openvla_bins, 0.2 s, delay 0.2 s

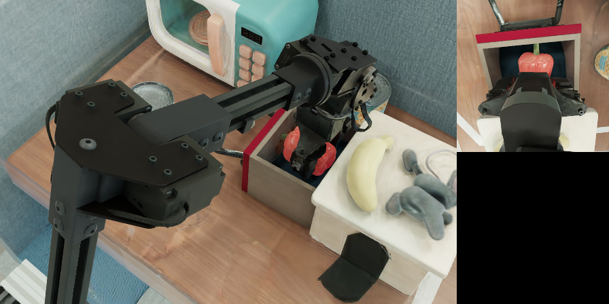R 104 3 638, -7 55 84, 65 -62 45, 49. Camera 597, 0 -57 -82

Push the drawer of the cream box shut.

127 122 121 127 127 126 255
